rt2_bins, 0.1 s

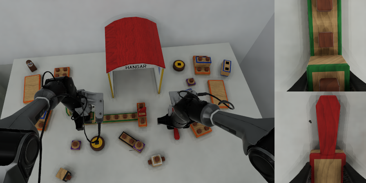R 314 -137 18, 16 -1 -99, -4 -100 0, 31. L 372 182 34, -1 -17 -99, -100 4 1, 31. Camera 31 36 772, 50 -6 -86, -11 -99 0

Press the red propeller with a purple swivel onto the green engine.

0 128 125 136 128 128 128 255 128 128 128 128 128 128 255
